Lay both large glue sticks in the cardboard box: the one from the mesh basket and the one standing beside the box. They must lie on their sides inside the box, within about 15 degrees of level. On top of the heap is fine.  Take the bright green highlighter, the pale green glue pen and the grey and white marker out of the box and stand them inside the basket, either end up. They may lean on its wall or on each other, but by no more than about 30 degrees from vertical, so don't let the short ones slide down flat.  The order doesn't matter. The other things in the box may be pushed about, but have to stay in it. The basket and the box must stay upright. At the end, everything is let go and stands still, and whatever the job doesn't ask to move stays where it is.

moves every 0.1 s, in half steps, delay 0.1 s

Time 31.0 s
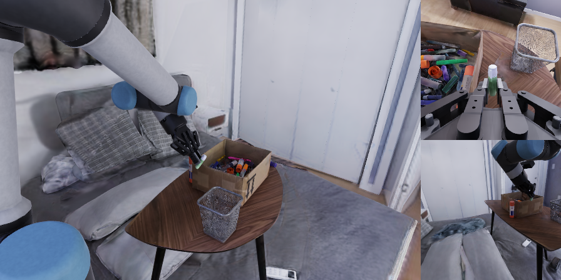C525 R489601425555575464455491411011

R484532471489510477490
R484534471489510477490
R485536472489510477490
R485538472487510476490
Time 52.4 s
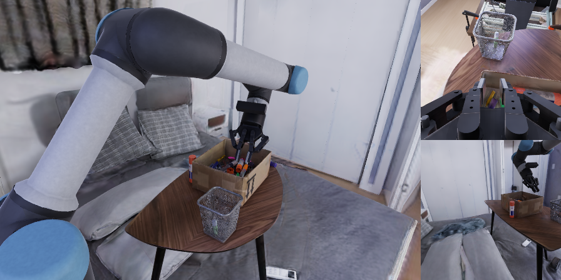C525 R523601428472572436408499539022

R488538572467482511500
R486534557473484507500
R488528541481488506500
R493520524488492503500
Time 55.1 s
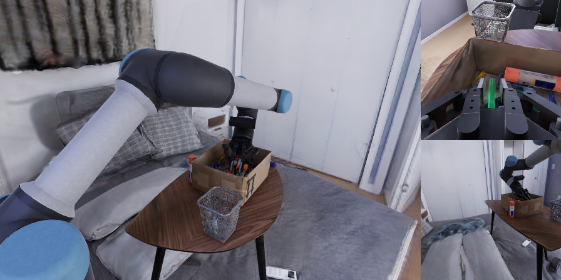C525 R520617437476558422404501530022

R503540495
R502532497
R502522497
R501514496
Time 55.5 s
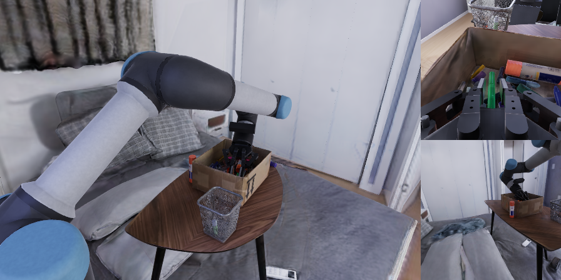C525 R520621437476558422404501530022

R501510496
R501506496
R501504496
R501504496
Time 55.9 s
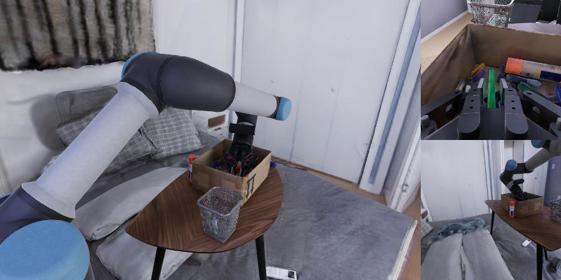C525 R520623437476558422404501530022

R502504497
R502502497
R502502497499500502478
R501500498500500500478
R500500500500500500478
hold
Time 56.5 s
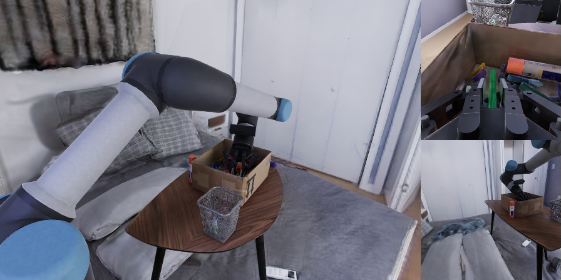C525 R520623437476557422405500530017

R500498500500500500487
R500498500500500500490
R500498500500500500490
R500498500500500500490
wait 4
R500488500
R502476501
R500464503
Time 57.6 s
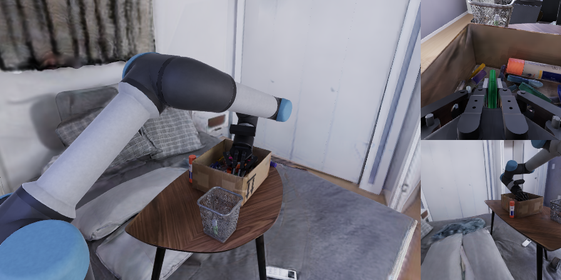C525 R520623437476557422405500530010

R500454503
R500448503
R500446503
R500446503
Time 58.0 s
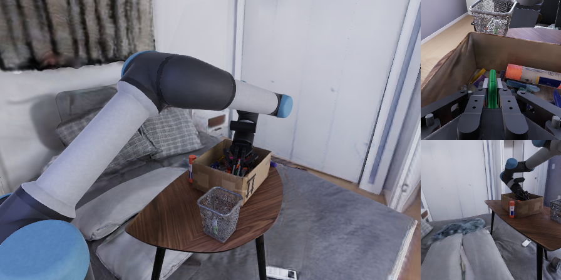C525 R520619436475557421405500530010

R500444503
R500444503
R500444503
R500444503
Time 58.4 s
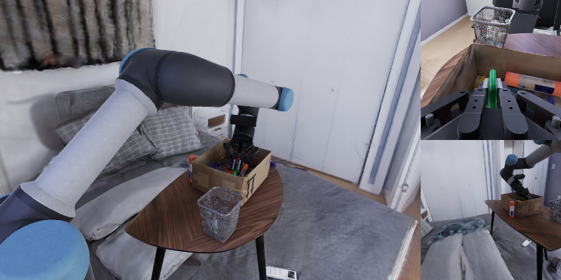C525 R520613436475556421405500530010

R500444503
R500442503
R500442503
R500454503
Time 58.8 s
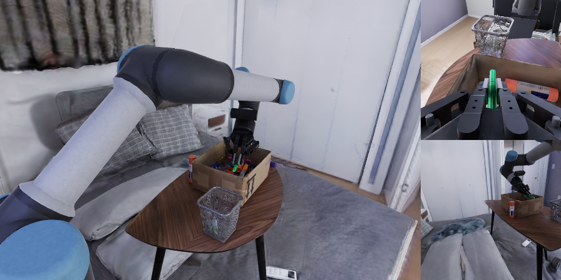C525 R520607436475556421405500530010

R500466503
R500478503
R500486503
R500490503
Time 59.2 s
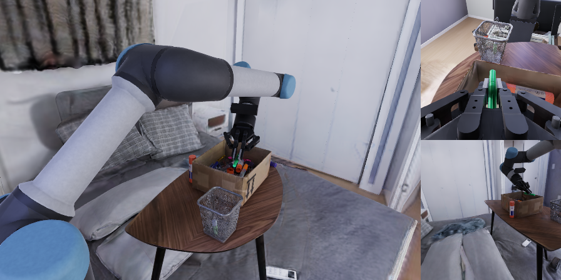C525 R520603437475557421405500530010

R500496503
hold
hold
hold
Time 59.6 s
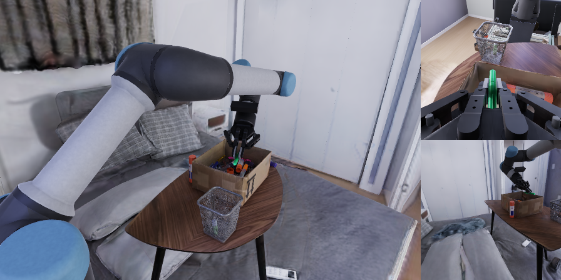C525 R520602437476557422405500530010

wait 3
R500502497502500501490
R503496490507502505490
R505490476514504508490
R508482461526506511490
R511474447537508514490
R510468431547508517490
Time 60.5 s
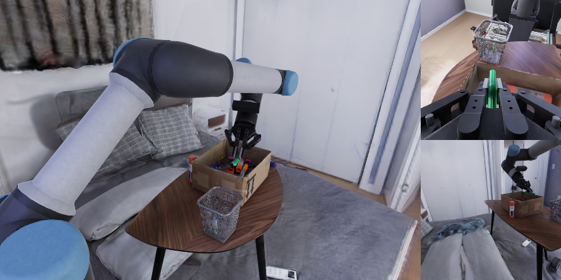C525 R521601435473561425405496531010

R509464418559508517490
R504462405567506516490
R497462397576502515490
R489466391582498509490
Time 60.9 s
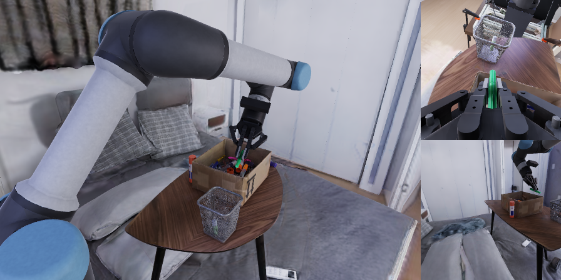C525 R522597426466574442407482532010

R480470387585494505490
R470476387588488497490
R460482390589484490490
R452490395587480481490
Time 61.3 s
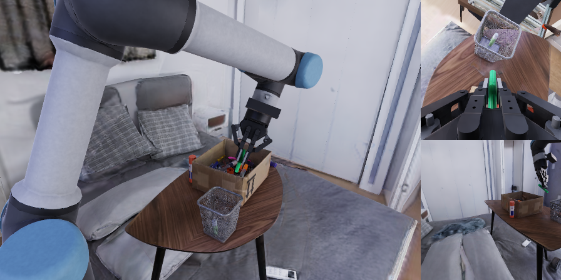C525 R520593413465589470407470522010

R445496402583476473490
R441504411577474469490
R438510421570474464490
R440514433561474463490
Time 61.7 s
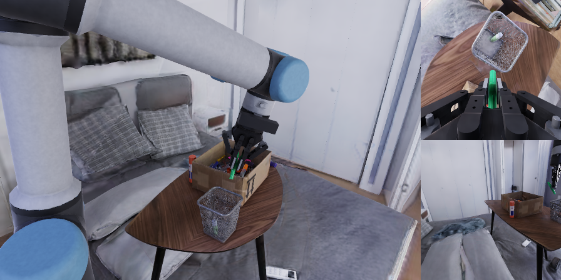C525 R514592402475597500403475503010

R442518444552476461490
R448520456543478464490
R458518465534482470490
R469516475524488477490
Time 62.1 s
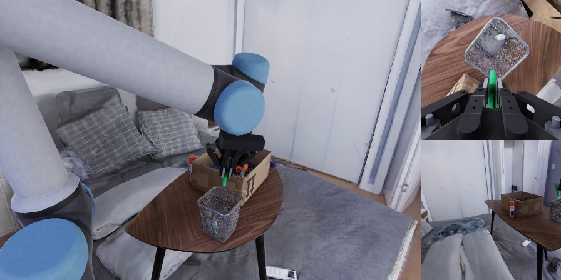C525 R507593395489597521401491489010

R480512483515492486490
R488508489507496493490
R493506493
R496504495
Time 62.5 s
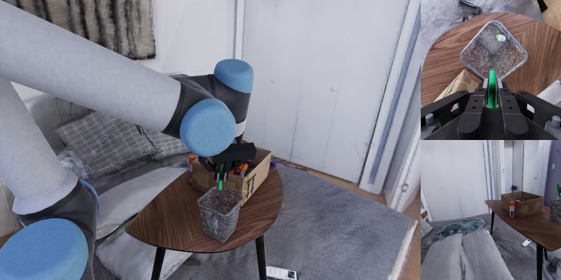C525 R504594393495596529401500484010

R498504496
R500504497
R500504497
hold
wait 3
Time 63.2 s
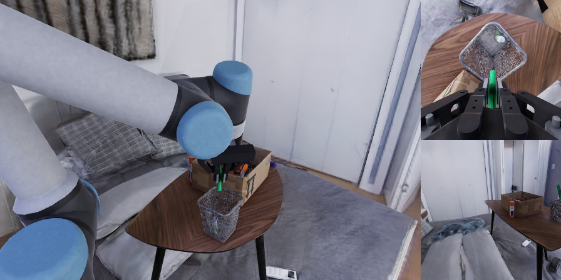C525 R504595392495596529401500484010

hold
R499512502
R499524502
R499534502
R499542502
R499546502
R499548502
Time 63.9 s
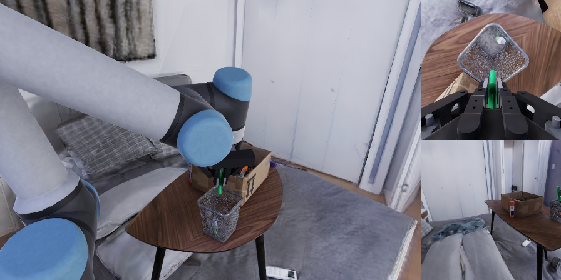C525 R504598392495596529401500484010

R499544502
R499544502
R499546502
R499546502
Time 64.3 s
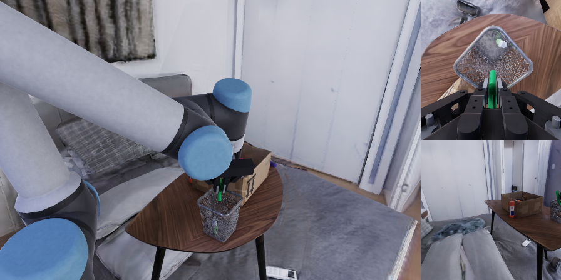C525 R504604392495596529401500484010

R499548502
R499550502500498500490
R499550502
R499544502
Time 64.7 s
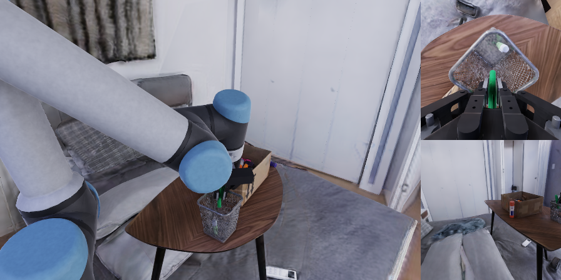C525 R504610392495596529401500484010

R497544500
R497544500
R497546500
R499538502
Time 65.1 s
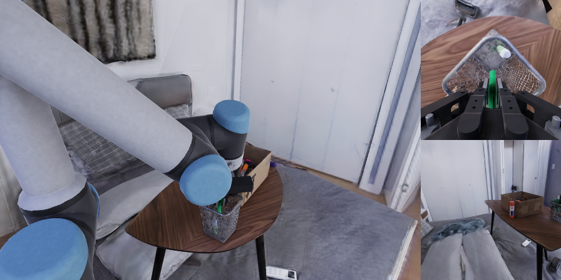C525 R504615392495596529401500483010

R499530502
R499522502
R499514502
R499510502
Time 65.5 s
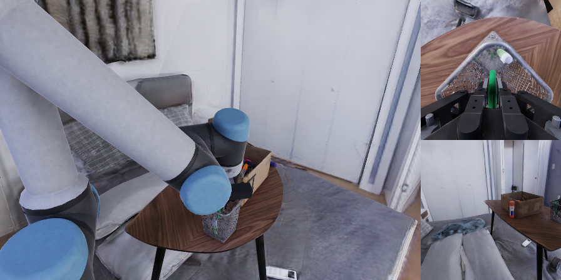C525 R504619392495596529401500483010

R499506502
hold
R499502502500500500514
R499500502500500500506
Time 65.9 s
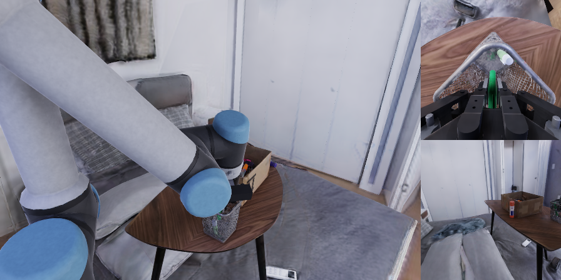C525 R504620392495596529401500483010

R499500502500500500506
R497500500500500500506
hold
hold
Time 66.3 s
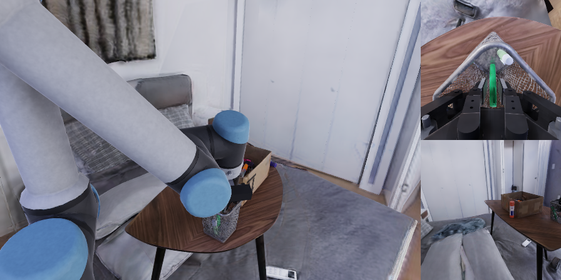C525 R504620392495596529401500483018

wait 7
R501488498
R502476497
R501466496
R503456495
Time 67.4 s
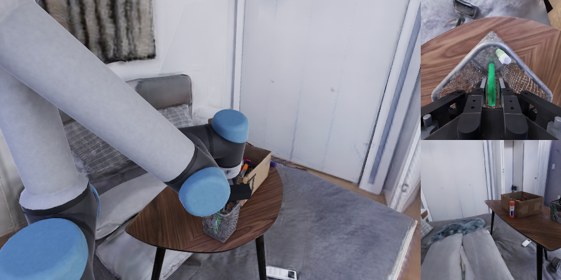C525 R504619392495596529401500483016

R505452493
R506452492
R506450495
R506450495
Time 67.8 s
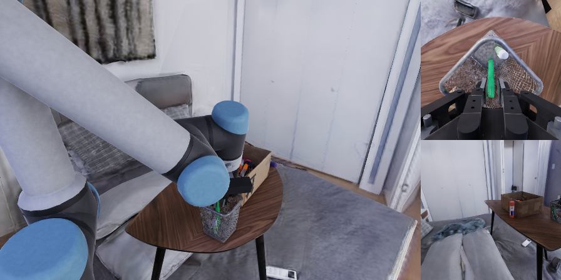C525 R503614392495596529401500483016

R505448496
R506448499
R506456499
R506454499501500498509
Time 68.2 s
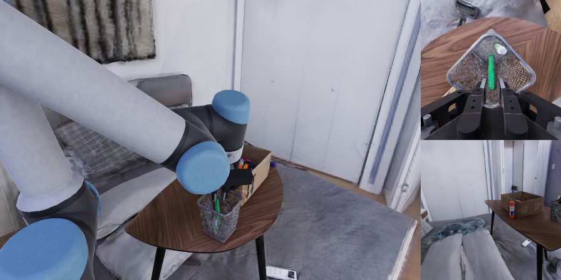C525 R503608391495596529401499483016

R506454499501500498509
R506464499500500500509
R506474499500500500509
R506482499
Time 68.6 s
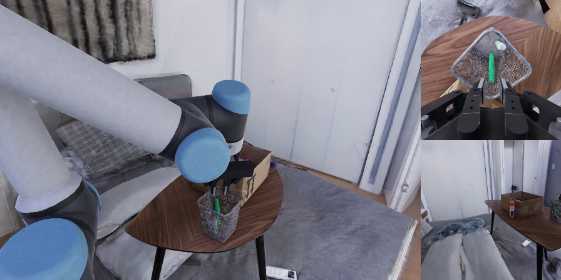C525 R504603391495596529401500483023

R506490499
R504494498
R504496498
R504496498
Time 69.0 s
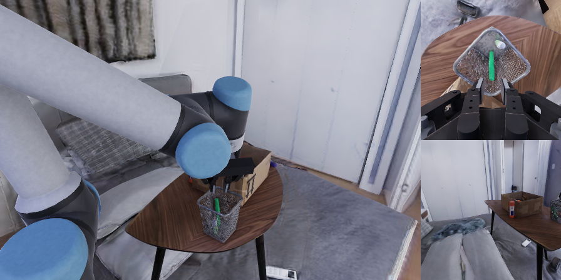C525 R504602391495596529401500483025

R503498500
hold
hold
hold
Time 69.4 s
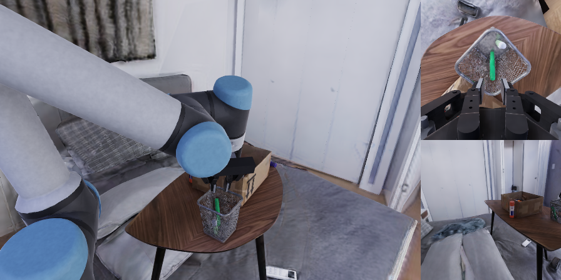C525 R504602391495596529401500483025

hold
R503500502
R510496507498504503500
R520490517494508508500
R532482528490514515500
R544476541485518521500
R554472556480524528500
R564470573474530533500
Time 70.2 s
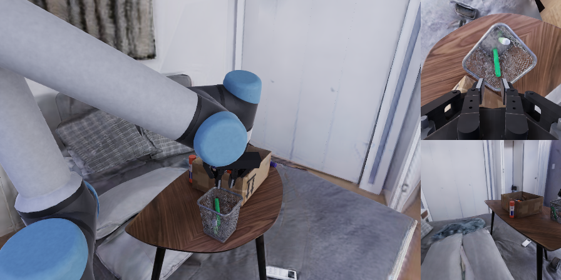C525 R508600394491596526401494488025

R570472587467534536500
R572476603462538536500
R571482617454540536500
R567490629448542534500
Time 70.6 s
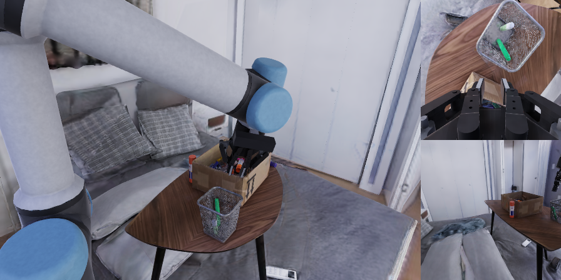C525 R517596403481597516402480504025

R561498642443542531500
R551510649439542527500
R537520657435542522500
R524532660431540517500
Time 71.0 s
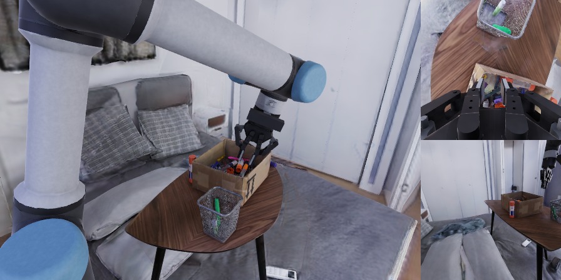C525 R525595419469595499408470527025

R508540658430538512500
R492550652429536506500
R478556644431532500500
R466560633434528497500
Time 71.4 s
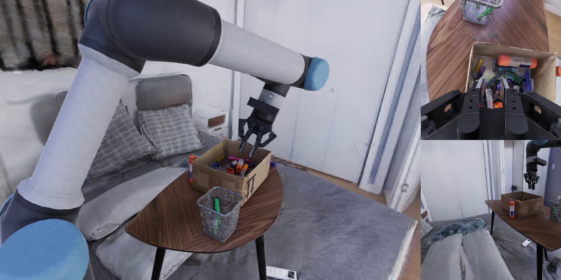C525 R527598438461590479416476549025

R458562620437524492500
R452560606443522491500
R450558590449518488500
R452552574457514489500
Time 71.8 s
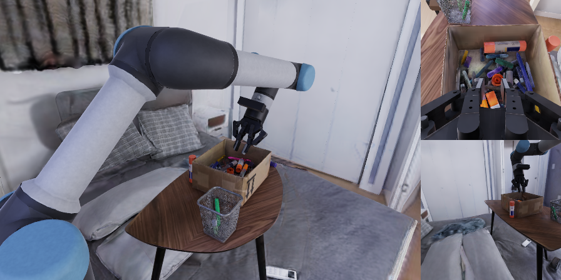C525 R524605453460583460422492563025

R458544556465510490500
R466534540474506491500
R477524525483504496500
R484516516490502497500
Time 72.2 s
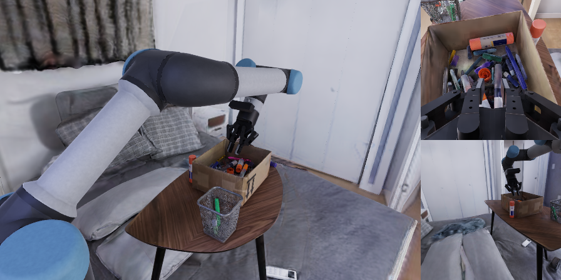C525 R519610460461578450426506567025

R489512509
R492508504
R493508503
R494506501
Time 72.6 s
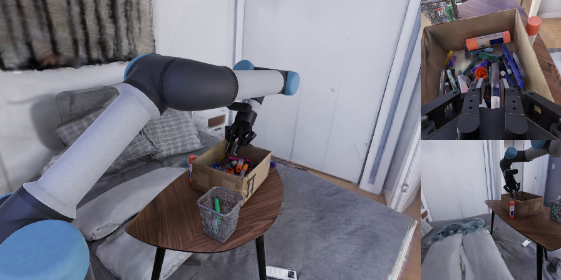C525 R518611461462577448427508567025

R494506501
R496504502
hold
hold
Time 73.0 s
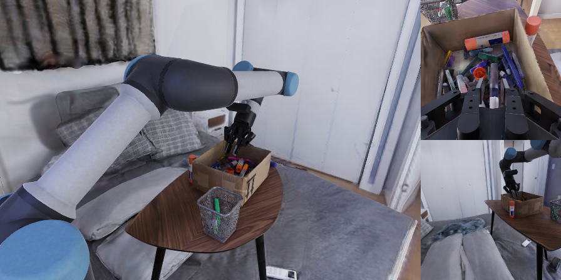C525 R518611461462576448426509567025

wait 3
R496506492
R492514484
R490518480
R492524484
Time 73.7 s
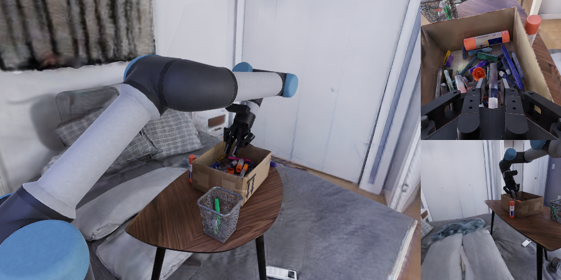C525 R517613461461576447426509567025

R494530488
R499530492
R501532496
R502534497
